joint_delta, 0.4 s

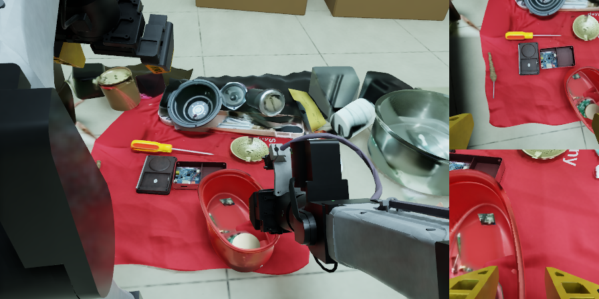R joints 11 61 17 -1 -8 0, 273 -53 69, 67 27 -69, 29 -95 -10, 34. L joints 13 76 99 -83 6 12, 276 174 326, 50 1 -87, -1 -100 -2, 94. Camera -142 7 551, 75 4 -66, 8 -100 3

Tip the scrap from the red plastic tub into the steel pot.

R505510500503505504501
